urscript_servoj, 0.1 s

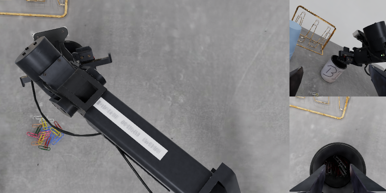R joints 49 139 131 -48 22 27, 439 110 115, 60 15 -79, 26 -97 2, 33. L joints 0 3 16 -17 14 -34, 220 254 220, 96 -25 -10, -15 -81 56, 88. Camera 154 -3 868, 27 -6 -96, 0 -100 6
servoj([0.8495, 2.4199, 2.2840, -0.8363, 0.3805, 0.4776]) # right
rq_move(158) # right
servoj([-0.0081, 0.0515, 0.2786, -0.3016, 0.2478, -0.5880]) # left
rq_move(0) # left

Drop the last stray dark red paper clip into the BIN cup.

servoj([0.8337, 2.2255, 1.9881, -0.7116, 0.3753, 0.4585]) # right
rq_move(82) # right
